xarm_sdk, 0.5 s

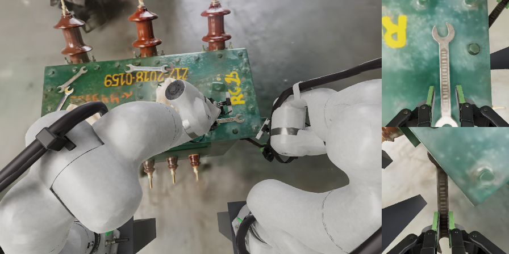R 281 -385 -15, 18 25 -95, 81 -59 0, 17. L 407 -192 26, 2 -45 -89, -100 -6 0, 36. Camera 62 -59 966, 32 -3 -95, -8 -100 0
right.set_servo_cartesian([281.3, -384.9, -14.6, -179.8, -17.9, 54.1])
right.set_gripper_position(159)
left.set_servo_cartesian([406.5, -192.1, 25.9, 179.8, -26.7, -86.6])
left.set_gripper_position(341)

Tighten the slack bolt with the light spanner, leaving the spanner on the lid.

right.set_servo_cartesian([281.2, -384.8, -14.6, -179.7, -18.0, 54.1])
right.set_gripper_position(0)
left.set_servo_cartesian([407.5, -194.8, 13.7, 179.9, -26.8, -86.5])
left.set_gripper_position(339)
